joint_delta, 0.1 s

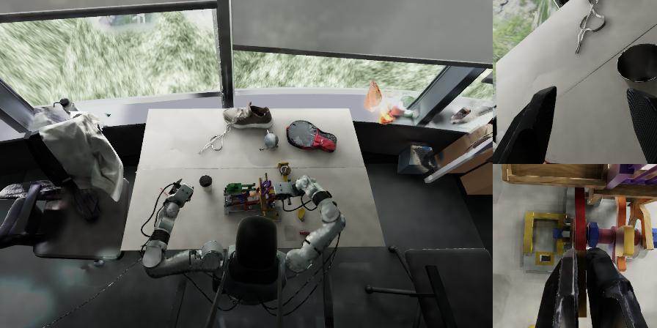R joints -106 -62 117 16 62 -9 60, 294 -99 111, -10 57 -81, 98 18 1, 8. L joints -140 128 -150 -13 -51 -2 -10, 304 299 155, 89 -15 -42, -36 -81 -47, 53. Camera -92 37 1154, 46 1 -89, 7 -100 2

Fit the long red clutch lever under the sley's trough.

R498511497488506511488492 L500500500500500500500501
